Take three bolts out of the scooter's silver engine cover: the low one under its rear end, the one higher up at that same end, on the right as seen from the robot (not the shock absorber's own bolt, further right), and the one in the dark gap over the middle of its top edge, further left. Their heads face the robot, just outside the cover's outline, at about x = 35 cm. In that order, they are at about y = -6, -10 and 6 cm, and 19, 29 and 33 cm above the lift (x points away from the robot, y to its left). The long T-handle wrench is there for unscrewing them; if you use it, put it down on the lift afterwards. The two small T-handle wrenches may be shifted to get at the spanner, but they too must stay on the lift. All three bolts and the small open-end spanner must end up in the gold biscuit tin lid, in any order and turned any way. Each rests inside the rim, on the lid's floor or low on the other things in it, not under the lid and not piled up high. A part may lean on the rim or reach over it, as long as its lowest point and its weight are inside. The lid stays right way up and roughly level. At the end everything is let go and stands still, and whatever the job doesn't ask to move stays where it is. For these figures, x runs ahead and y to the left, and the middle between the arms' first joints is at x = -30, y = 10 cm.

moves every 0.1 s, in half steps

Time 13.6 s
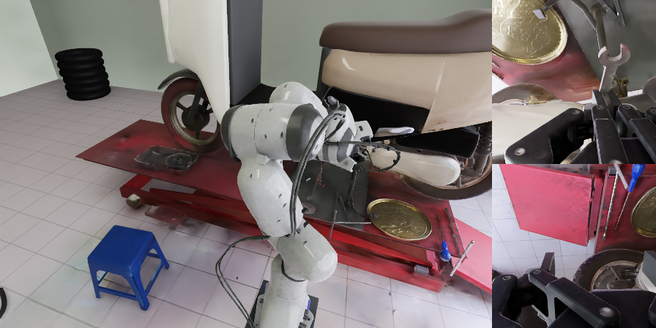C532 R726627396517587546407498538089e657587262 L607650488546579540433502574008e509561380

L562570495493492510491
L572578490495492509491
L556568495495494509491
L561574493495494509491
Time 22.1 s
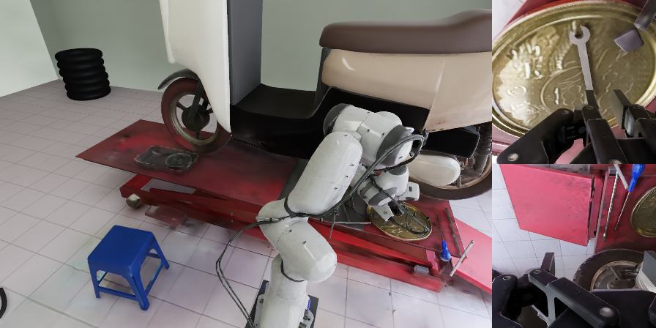C532 R726627396517587546407498538089e657587262 L655708481533588533462480590023e571578410

L475462485516546536500
L478464488517548535500
L481466491517548535500
L487468491516548533500
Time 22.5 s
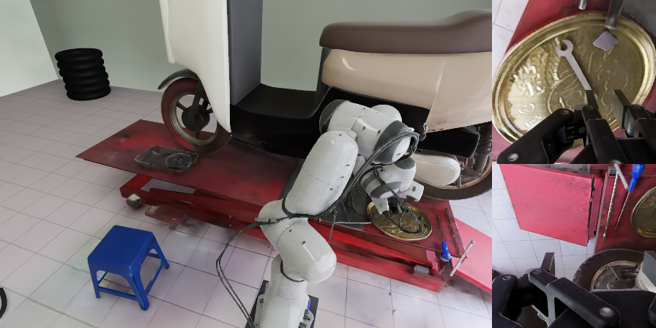C532 R726627396517587546407498538089e657587262 L652704479525591534486469594023e567574407

L491468489517550532500
L498468490515550531492
L504470490515550531492
L508470488517552529495
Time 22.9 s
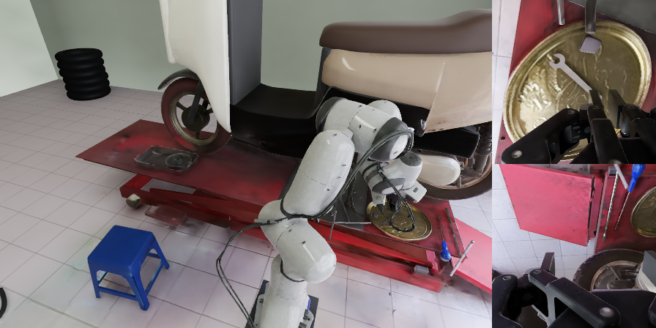C532 R726627396517587546407498538089e657587262 L650700478520591535512462592015e564571405

L512470490518552530500
L517472491520552529500
L519472491520552529500
L524474492521550527500
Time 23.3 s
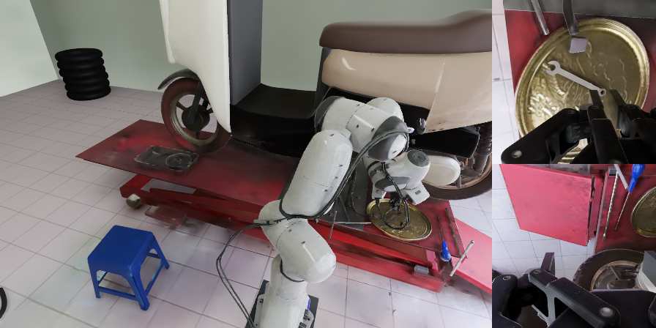C532 R726627396517587546407498538089e657587262 L651697476517591539537458582015e563570404

L524474492522550529500
L527474492524550527500
L528474493525550529500
L529476495525548529500
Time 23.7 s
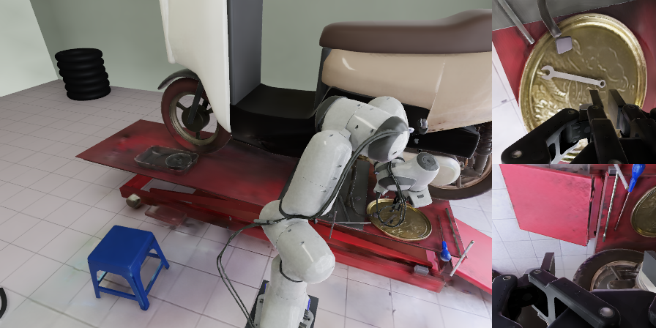C532 R726627396517587546407498538089e657587262 L654694475516588545560456567015e563569402

L532476497528548529500
L535476497530546530500
L537476498530546530500
L540478498532544530500
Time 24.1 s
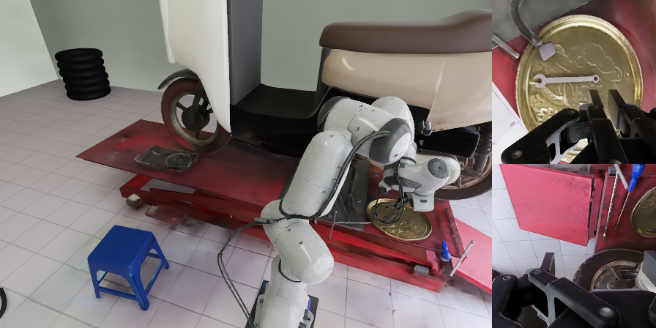C532 R726627396517587546407498538089e657587262 L657691473515584553577457547015e564569400

L541478500532544530500
L544482500535544530500
L548484498535542530500
L551486498537540531500
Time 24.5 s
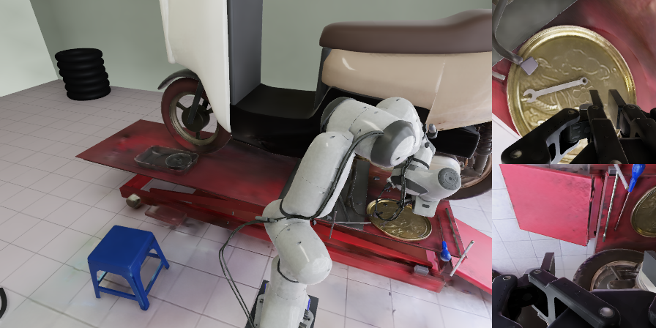C532 R726627396517587546407498538089e657587262 L661687472516576563589461524015e565569398

L554490498537540531500
L558492499538538532500
L561496499539536531500
L562496500541536532500
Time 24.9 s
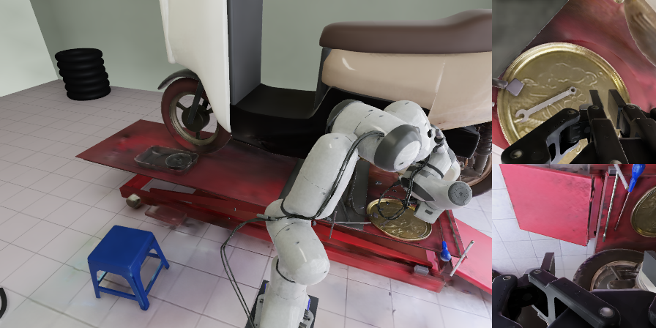C532 R726627396517587546407498538089e657587262 L666685471518566573596471503015e568571395

L566496499542534531500
L568498500544532532500
L569498499545532531500
L571500500545530531500
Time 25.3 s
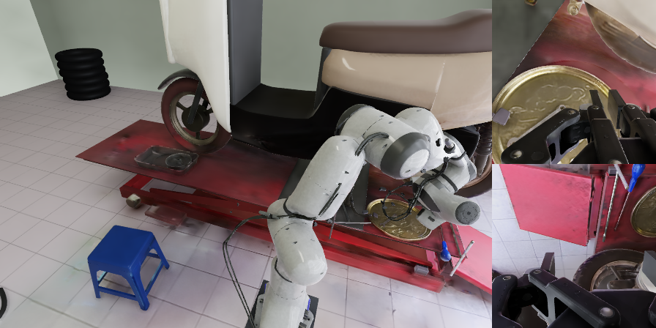C532 R726627396517587546407498538089e657587262 L673682471521552583598484485015e573573393

L572500498547530529500
L574500500547528529500
L575500501549526529500
L577502502551524528500
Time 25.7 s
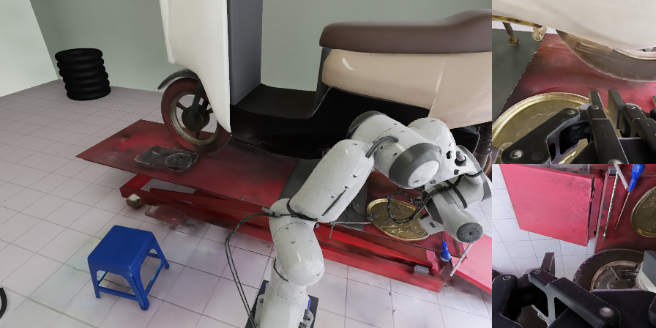C532 R726627396517587546407498538089e657587262 L680680471527534590596499471015e579578390

L579502502551522528500
L578506504551520525500
L575506507548518525500
L565510506539516522500
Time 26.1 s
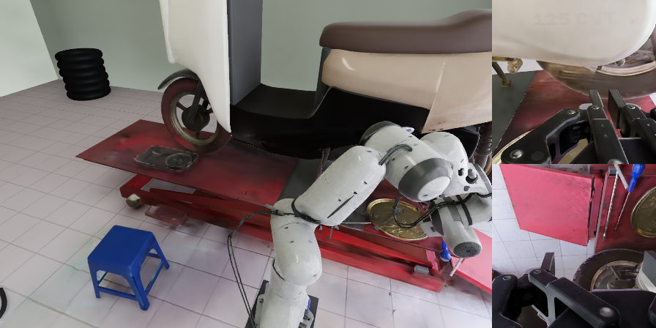C532 R726627396517587546407498538089e657587262 L688678471533515593593514465015e586584388

L556510510532512521500
L549510512526508519500
L542508514522506517500
L540510512519506518500
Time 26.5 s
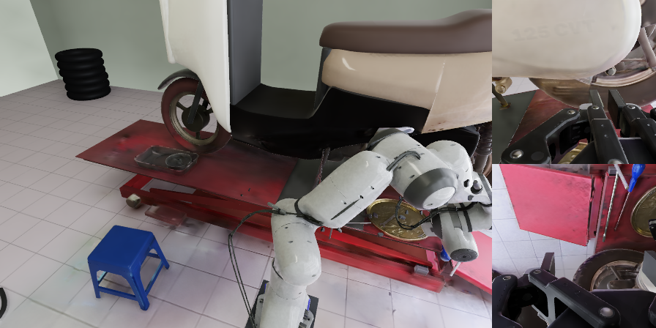C532 R726627396517587546407498538089e657587262 L692678474535507593591522464015e590588387

L537510510519506518500
L537512507519506518500
L536512506518506516500
L531514502515506514500
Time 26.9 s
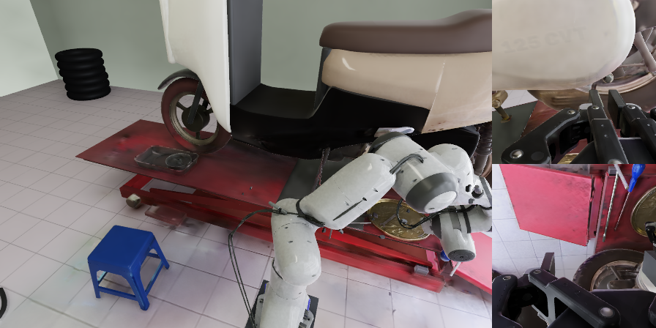C532 R726627396517587546407498538089e657587262 L694677476536502593589527464015e592590387

L527516497510504512500
L522516496508502512500
L521514495506502511500
L520514494506502511500
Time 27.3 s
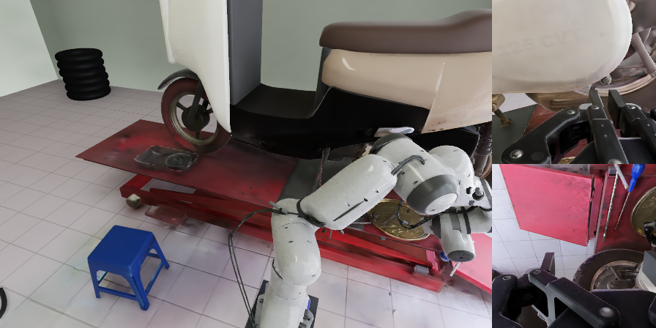C532 R726627396517587546407498538089e657587262 L695677476537501593589528464015e593592387

L518514495506502511500
L515516495505502510500
L511512497503502506500
L506508500
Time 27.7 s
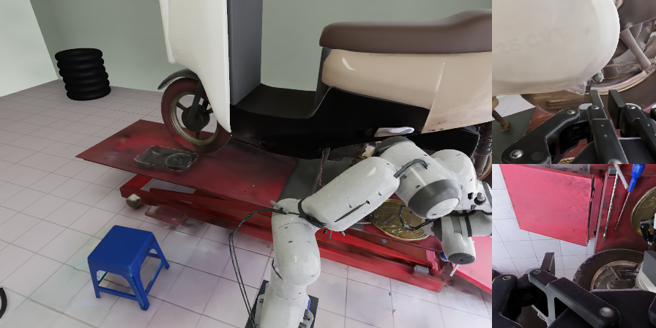C532 R726627396517587546407498538089e657587262 L697679475538500592587533464015e594594387

hold
hold
hold
hold
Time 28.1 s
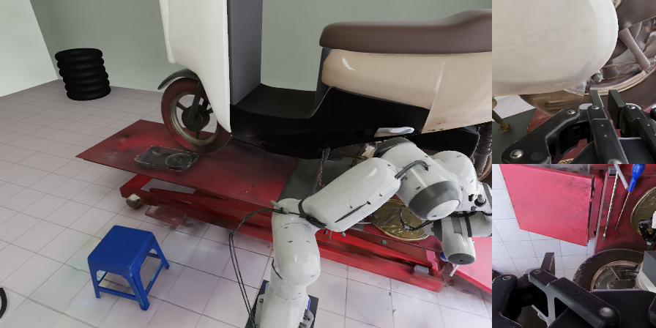C532 R726627396517587546407498538089e657587262 L698679475538499592587533464015e595594386

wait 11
L496502499
L496502499
L496502499
hold
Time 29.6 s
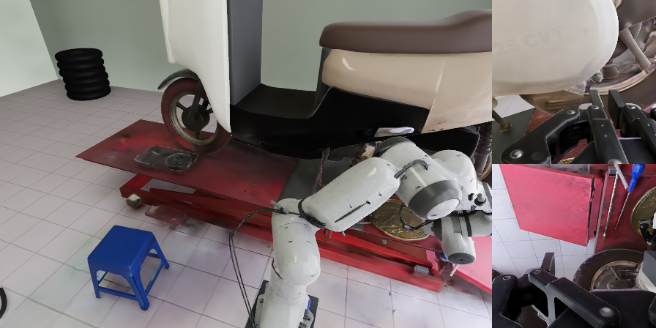C532 R726627396517587546407498538089e657587262 L697679475538500592587533464015e595594387

hold
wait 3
L514500523e508512512
L531500567e518534530
L542500590e524544541
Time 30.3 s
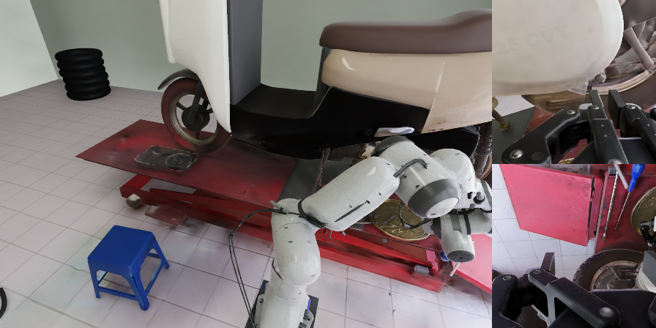C532 R726627396517587546407498538089e657587262 L698679478538501593588532464015e595594388

L541502579e524544536
L536506552
L532506524509502502500
L533502509509502502500
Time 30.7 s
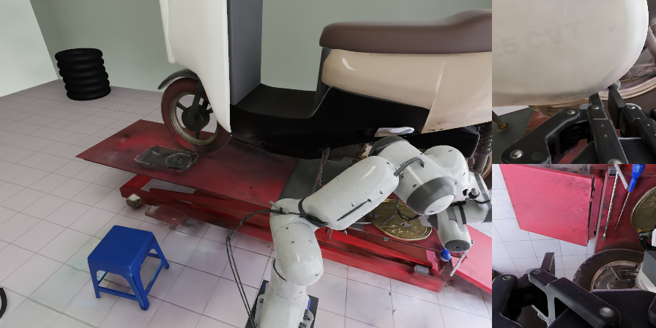C532 R726627396517587546407498538089e657587262 L699679486537503593588530464015e595596392

L530500506509502502500
L527500506509502502500
L523500505507502501500
L514500505507500501500
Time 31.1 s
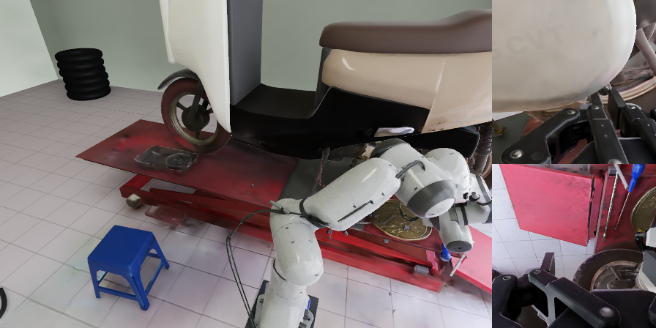C532 R726627396517587546407498538089e657587262 L702679486538502593588532464015e597598392

L507500504
hold
L497498497
L494496497
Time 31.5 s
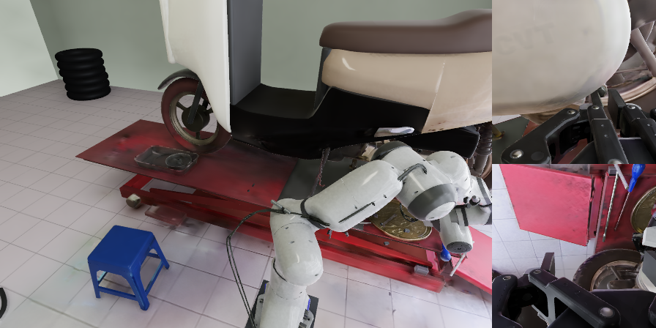C532 R726627396517587546407498538089e657587262 L703680487538500593587533464015e598600392

L494496497
L493498499
L493500499
L493500499
L493500499
L493500499
L493500499
L493500499
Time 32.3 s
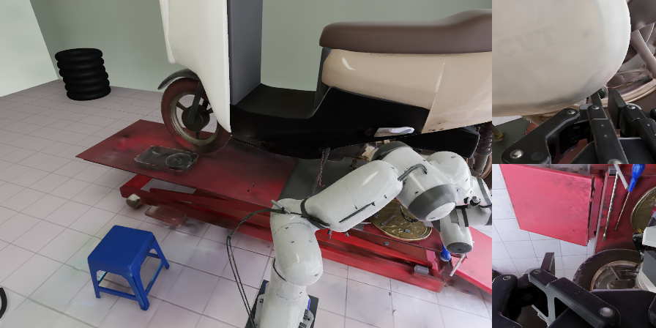C532 R726627396517587546407498538089e657587262 L703679487538499593587533465015e598600392

L496500499
L496498499
L496498499
L496498499
L496498499
L497496500499500499484
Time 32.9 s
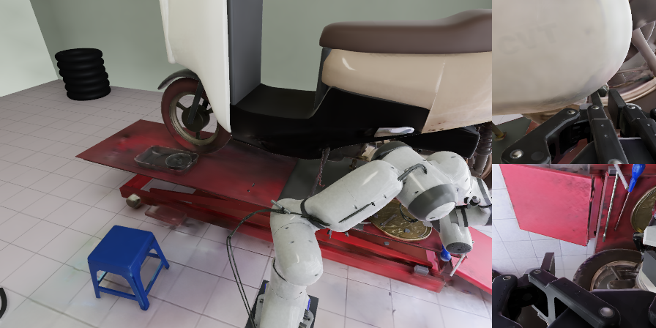C532 R726627396517587546407498538089e657587262 L703679487537499593587534465014e598600392

L499498501499500499484
L500500500492500488488
L501500501489500476493
L500500506489500479500
